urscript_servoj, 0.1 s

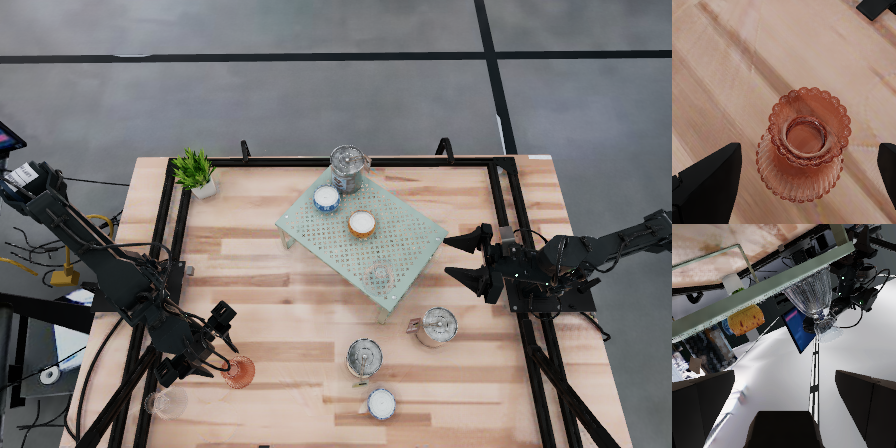R joints 17 11 4 4 27 27, 9 -213 216, 18 98 -5, -88 18 44, 80. L joints -43 57 27 -19 -3 -1, -180 252 106, -41 -49 -77, -77 64 0, 58. Camera -255 10 934, 42 1 -91, 0 -100 0
servoj([0.2930, 0.1847, 0.0756, 0.0658, 0.4794, 0.4661]) # right
rq_move(0) # right
servoj([-0.7506, 0.9927, 0.4657, -0.3265, -0.0510, -0.0141]) # left
rq_move(70) # left

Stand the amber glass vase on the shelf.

servoj([-0.7396, 1.1135, 0.4441, -0.1841, -0.0365, 0.0001]) # left
rq_move(71) # left
